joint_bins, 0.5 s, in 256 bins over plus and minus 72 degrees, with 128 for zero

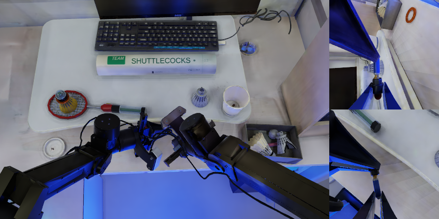R joints 42 83 57 -23 5 3, 299 -44 125, 49 37 -79, 60 -80 0, 8. L joints -28 98 42 34 39 95, 332 -5 115, 32 -90 -29, -30 20 -93, 15. Camera 14 5 909, 43 -2 -90, -5 -100 -1

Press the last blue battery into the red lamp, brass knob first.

128 128 128 128 128 128 0 128 128 128 128 128 128 0
